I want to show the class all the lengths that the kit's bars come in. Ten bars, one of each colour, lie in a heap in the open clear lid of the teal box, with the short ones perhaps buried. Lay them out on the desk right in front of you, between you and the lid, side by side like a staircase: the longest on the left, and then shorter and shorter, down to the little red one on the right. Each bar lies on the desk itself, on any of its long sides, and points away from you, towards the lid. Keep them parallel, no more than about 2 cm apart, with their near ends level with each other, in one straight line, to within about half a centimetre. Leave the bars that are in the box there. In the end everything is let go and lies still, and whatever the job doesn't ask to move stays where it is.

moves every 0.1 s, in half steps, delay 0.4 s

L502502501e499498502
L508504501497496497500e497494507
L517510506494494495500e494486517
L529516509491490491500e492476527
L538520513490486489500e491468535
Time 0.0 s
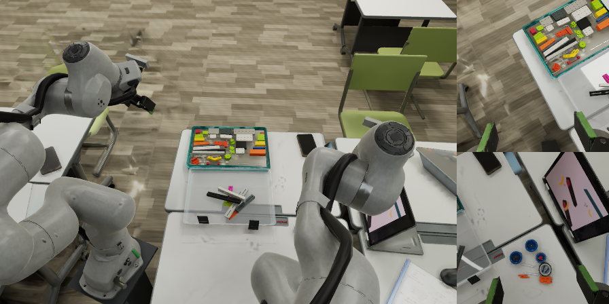C548 R589682392516588545593502463088e521638258 L427679461519588544591500459088e382637317

L543524511488484488500e490468542
L550530511484482486500e489464548
L556534512482480486500e493458558
L560540512480476487500e495456566
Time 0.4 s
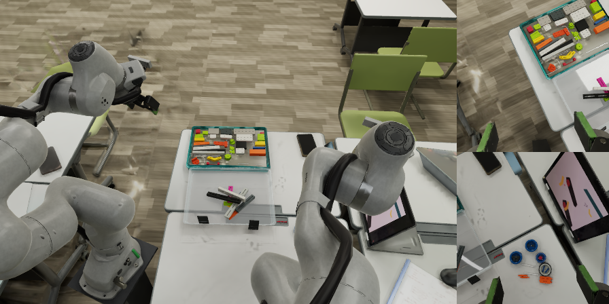C548 R589682392516588545593502463088e521638258 L430682462521589541594494465088e382634321

L567546506477474488500e499458570
L571550503477472488500e504458574
L574554502476470489500e511460577
L573558498475466491500e518462578
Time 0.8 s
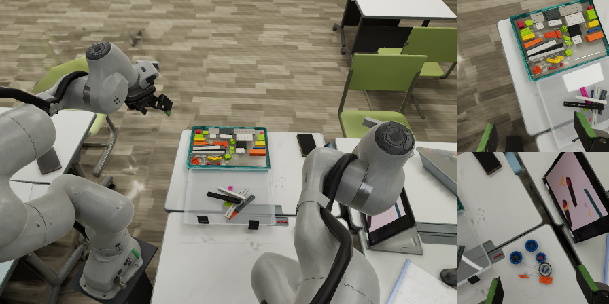C548 R589682392516588545593502463088e521638258 L440688464524591533596482481088e380626331

L576560492475466493500e523464581
L576566488476466494500e529470581
L573570484476464496500e535474577
L570572481477462498500e543478576
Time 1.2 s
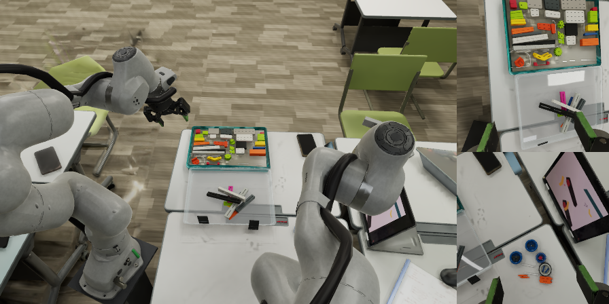C548 R589682392516588545593502463088e521638258 L455700464525594523596473506088e382618345

L567572478478464501500e550482575
L565572472480464504500e553488568
L558574469482464505500e555492562
L553572469484466506500e558496557
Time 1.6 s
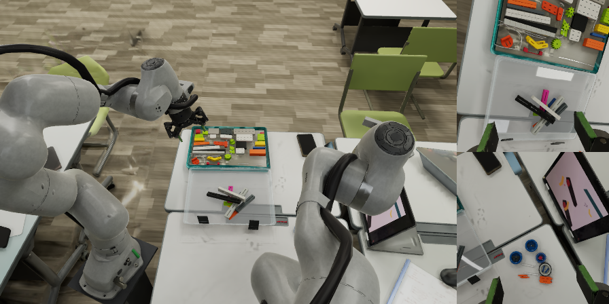C548 R589682392516588545593502463088e521638258 L469714460524596512590474536088e388612361

L547570469484468506500e557500550
L541566468486470507500e555502544
L536560468490472508500e553506537
L529556469492474507500e549506528
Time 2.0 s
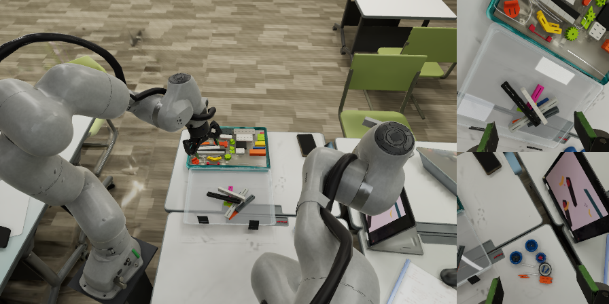C548 R589682392516588545593502463088e521638258 L482729454518598503577484562088e399610374

L523548473493476506500e544508524
L519542478495480506500e537508519
L517534481496486505500e533508515
L514524489498490504500e524506511
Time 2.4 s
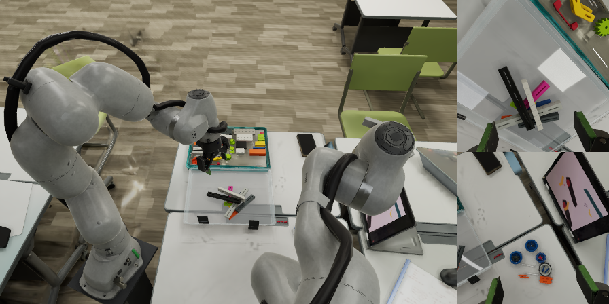C548 R589682392516588545593502463088e521638258 L489743447513599497562494578088e410610383

L507514494499494502500e513504506
L501504498e504502502
hold
hold
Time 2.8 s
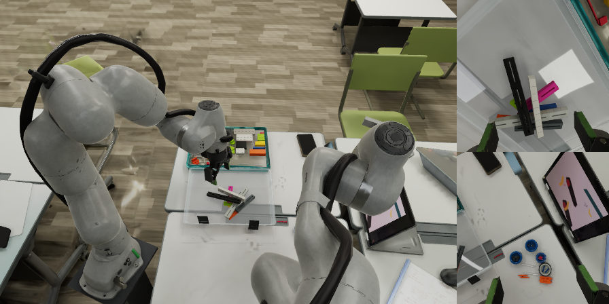C548 R589682392516588545593502463088e521638258 L493751442509599495552500585088e417611386

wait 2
L502510501500500500460
L504520500500500500460
L504528500502500501460
L506528501502500501460
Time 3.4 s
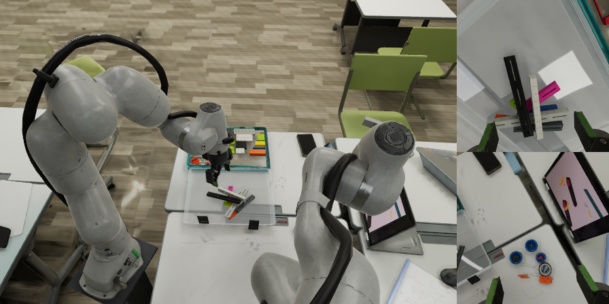C548 R589682392516588545593502463088e521638258 L493752441509599495550500586088e419612387

L504524500500500500462
L504524500500500500472
L506526501500500500482
L507526499502500501492
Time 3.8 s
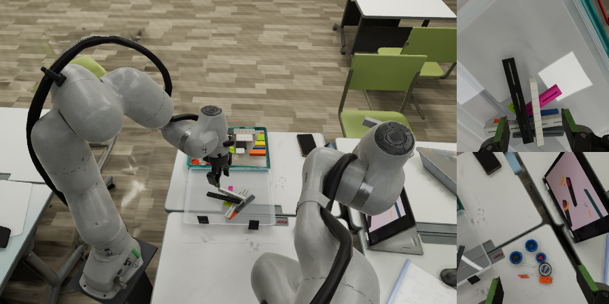C548 R589682392516588545593502463088e521638258 L493756441508600495550500586059e422613389

L507524499
L505524498
L504524500
L504526500
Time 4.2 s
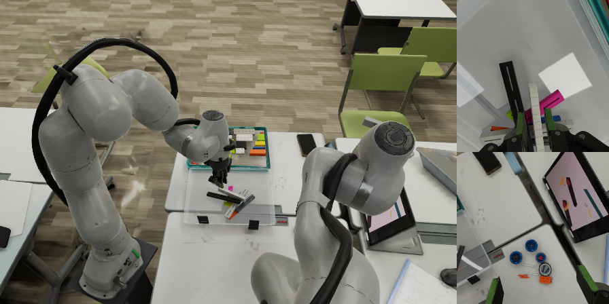C548 R589682392516588545593502463088e521638258 L494761441507600495550500586025e426614391

L504524500
L503522499
L502512501
L502504501
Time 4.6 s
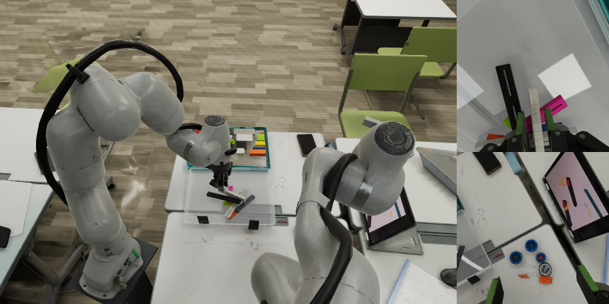C548 R589682392516588545593502463088e521638258 L494766441507600496550500586025e430616393

L502498501498500499475
L500500500498500499475
L500500500500500500478
L500500500500500500488
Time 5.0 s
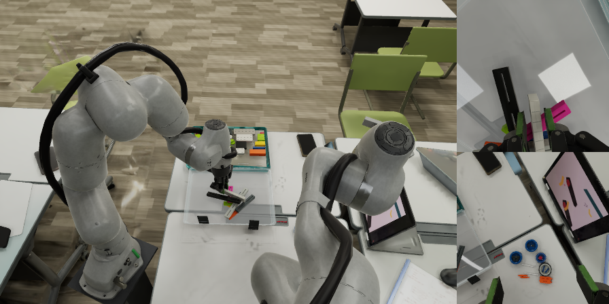C548 R588682392516588545593502463088e521638258 L495769441507600496550500586025e433617395

L501492498500500500490
L500486500500500500490
L498470495500500500490
L496460489
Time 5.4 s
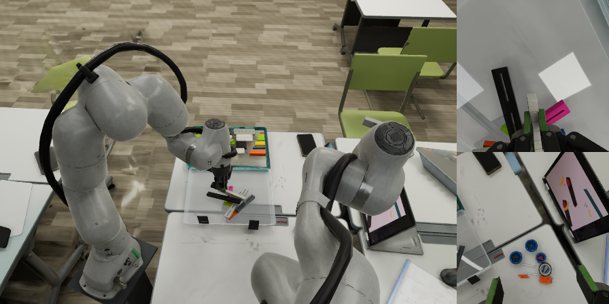C548 R588682392516588545593502463088e521638258 L495769441507600495550500586010e432617395

L493456481
L493460477
L493480486
L497494497
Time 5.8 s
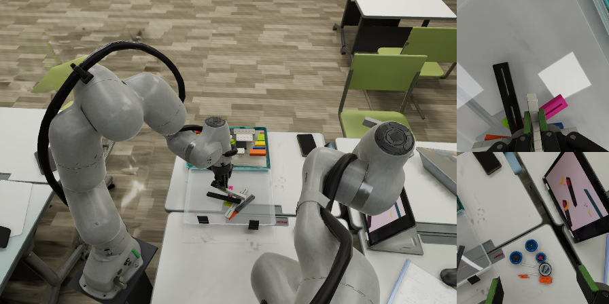C548 R588682392516588545593502463088e521638258 L495765440508600496551500586010e430616393

L498502504
hold
hold
hold
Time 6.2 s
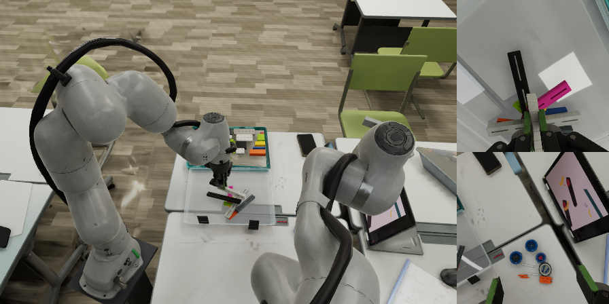C548 R588682392516588545593502463088e521638258 L494759437508600495550500586010e423613389

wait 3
L499500473502514501490
L498500446502528501490
L494498407502544501490
L491494393504554500490
L491494380506560501490
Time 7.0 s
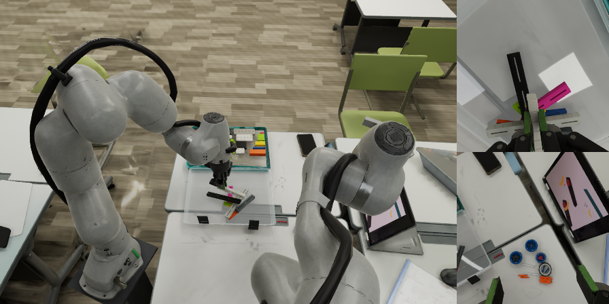C548 R588682392516588545593502463088e521638258 L494759437507600496552500585010e423613388

L491496378506562501490
L491500380504562502490
L491502380504562502490
L493508385504560502490
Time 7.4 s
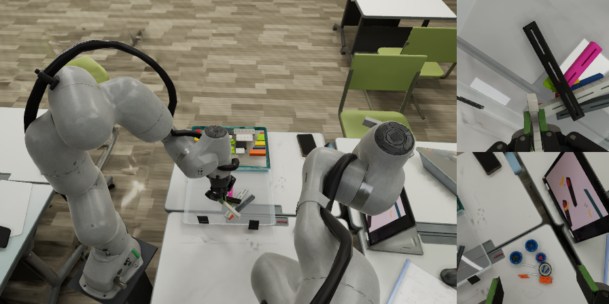C548 R588682392516588545593502463088e521638258 L493759418504600496578499562010e419611383

L492514391505556502490
L494534425504538500490
L497550448503522499490
L499562482500508500490
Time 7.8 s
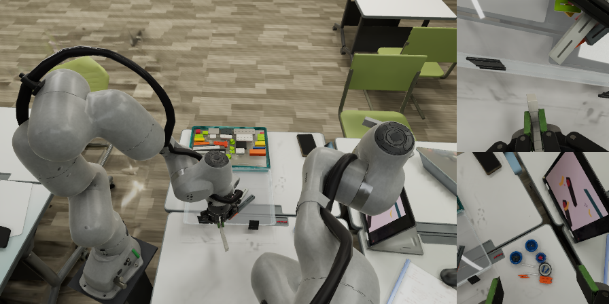C548 R588682392516588545593502463088e521638258 L492759392501600498598500520010e414610376

L501556494
L505538504
L503526503
L502512501
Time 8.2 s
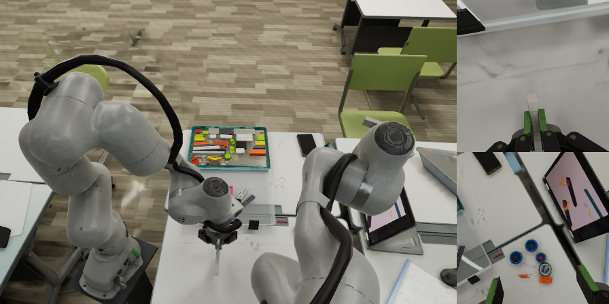C548 R588682392516588545593502463088e521638258 L491767378499600500600501495010e420611374

hold
hold
hold
L500500500499500497514
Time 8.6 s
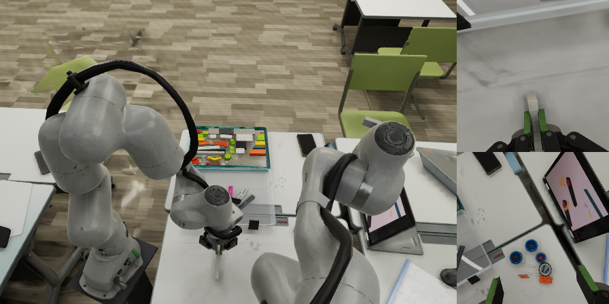C548 R588682392516588545593502463088e521638258 L491774377499600500600501495010e430614377

hold
L498498499
L497494501499500502495
L500480500500500500490
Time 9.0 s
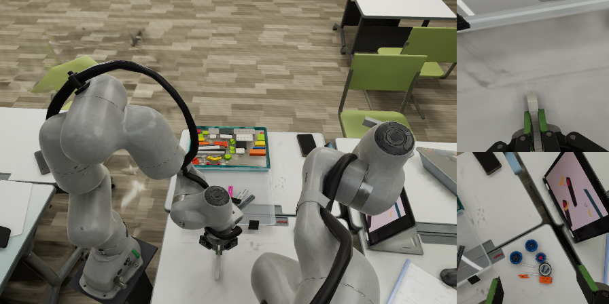C548 R588682392516588545593502463088e521638258 L491774377500600500600501495010e430614377

L500468500500500500492
L499446502
L496436505
L498426534496478498500
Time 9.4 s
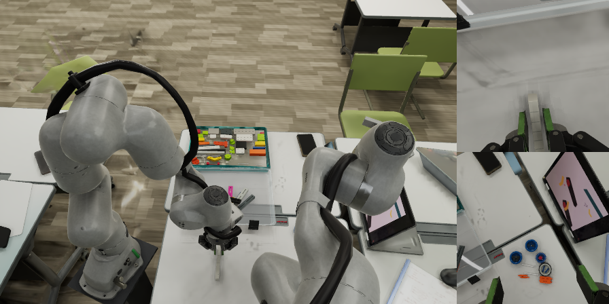C548 R588682392516588545593502463088e521638258 L491774377500600500600500495018e429614377

L496428562491454496500
L497454595488442492519
L498474602488442492519
L501494606490442493516
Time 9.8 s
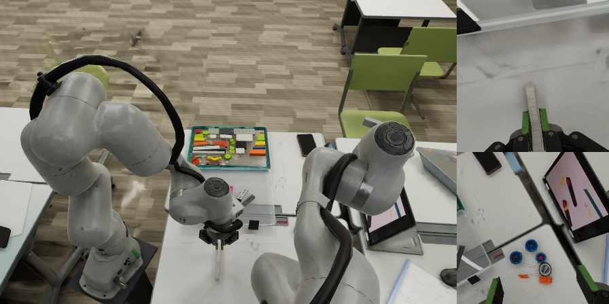C548 R588682392516588545593502463088e521638258 L492764379500600500600500499014e418611374

L505496605490440493506
L507498606488440492500
L504498607488442492500
L505496601490446493500
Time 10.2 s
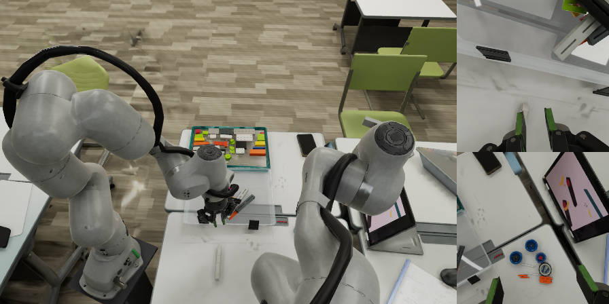C548 R588682392516588545593502463088e521638258 L491755398506600493592497540030e408609375

L505496592490448493500
L506498569492460494500
L505498553494472495500
L505498522496486498500
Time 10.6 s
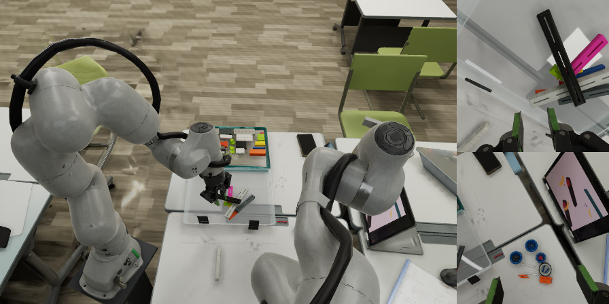C548 R588682392516588545593502463088e521638258 L492754421515598490565498576032e412610380

L502498505
L502498496
hold
hold
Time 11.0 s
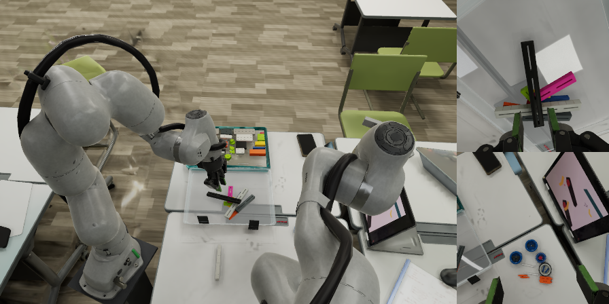C548 R588682392516588545593502463088e521638258 L493754434521597490543500590032e416611385

hold
L502520496
L503542497
L508562497
L514562498
L515546496
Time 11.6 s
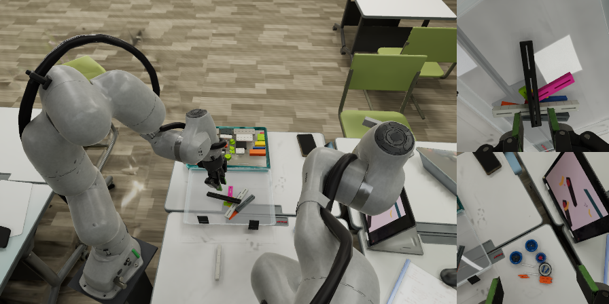C548 R588682392516588545593502463088e521638258 L493754434521597490542501591032e418611386

L510538498
L507526499
L506522501
L504510502
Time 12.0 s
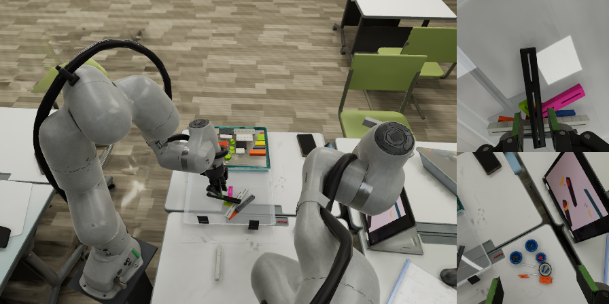C548 R588682392516588545593502463088e521638258 L494766433520597490542501591032e427614389

L502504501
L502500501501500498468
L502498501500500500468
L500498500500500500471
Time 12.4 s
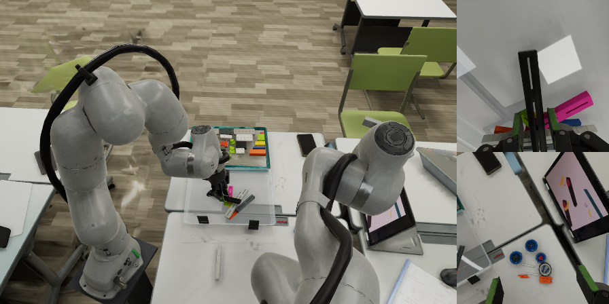C548 R588682392516588545593502463088e521638258 L495771433521597490542501591032e433617392

L500498500500500500481
L500490500500500500482
L500482500500500500482
L498464495500500500482
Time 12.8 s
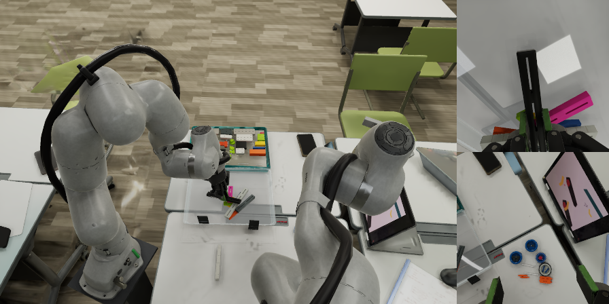C548 R588682392516588545593502463088e521638258 L496771433521597490542500591019e433617392

L495452491
L493448481
L492454474
L493476481
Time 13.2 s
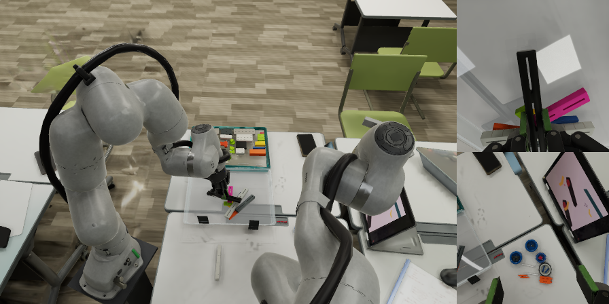C548 R588682392516588545593502463088e521638258 L496769433521597490542500591018e431616391

L496494494
L499504502
hold
hold
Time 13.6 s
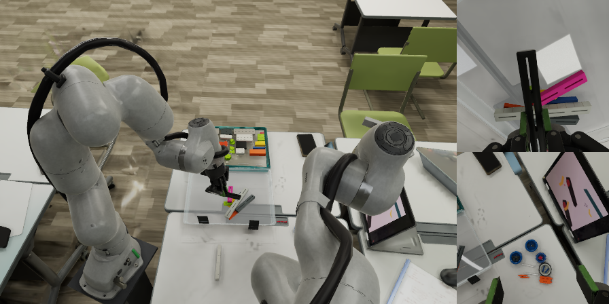C548 R588682392516588545593502463088e521638258 L495759430521597490542500591018e422612386

hold
hold
L494492475504518502490
L489482451507534503490
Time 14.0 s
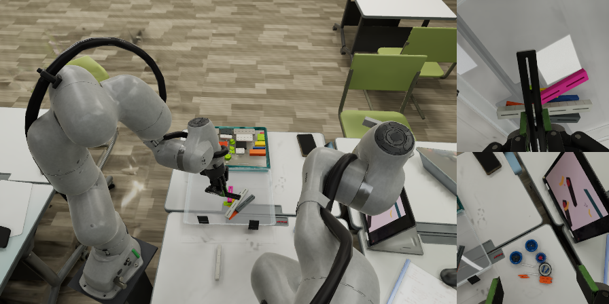C548 R588682392516588545593502463088e521638258 L495759429521597490542500591018e420612385

L479482410508550506490
L472490391512560508490
L471500379512566508490
L474498383513566506490
L473498385512566508490
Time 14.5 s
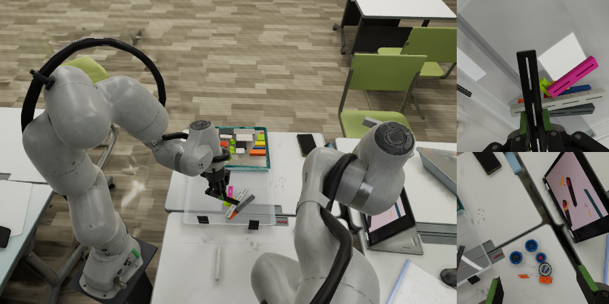C548 R588682392516588545593502463088e521638258 L494757422517598490558498581018e417611383

L473498385512566508490
L474512387512566508490
L474524392513564506490
L482552424509540504490
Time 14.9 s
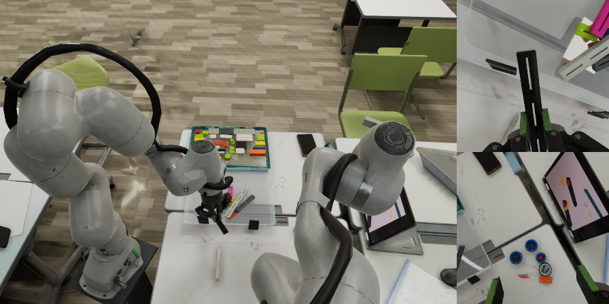C548 R588682392516588545593502463088e521638258 L488757398507599492590497544018e408609375

L491572452504516502490
L499578488
L503568497
L505542504
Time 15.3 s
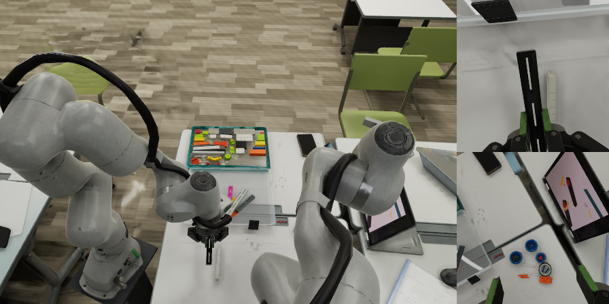C548 R588682392516588545593502463088e521638258 L483760375500600499600500499018e406610371

L502530501
L502512501
hold
hold
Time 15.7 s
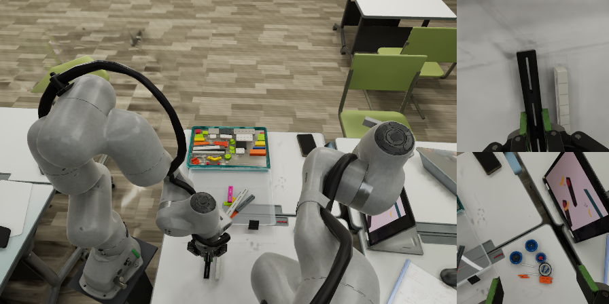C548 R588682392516588545593502463088e521638258 L482774371499600500600501495018e424612374

hold
L500500500500500500514
hold
L500496500
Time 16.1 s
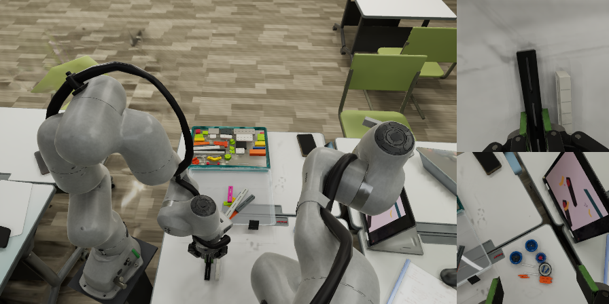C548 R588682392516588545593502463088e521638258 L482777371500600500600500495018e429614376

L500494500500500500496
L500480500500500500490
L500470500500500500492
L498448504
